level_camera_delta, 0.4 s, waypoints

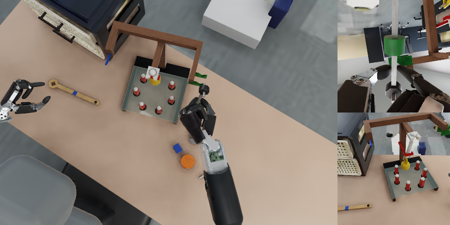R 102 866 241, 11 28 95, -98 -14 15, 8, tips 23 34 156, 9 51 147, -2 34 79, -16 33 80, -26 24 71. L -384 958 290, 96 1 29, -21 -66 72, 41, tips -23 15 163, -11 66 149, 2 34 81, 17 32 80, 27 23 72. Camera 1097, 1 97 23, 100 -1 0

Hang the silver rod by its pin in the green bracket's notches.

R557523540536509476492t500500500i500500500 L497502502499499499506t500500500i500500500
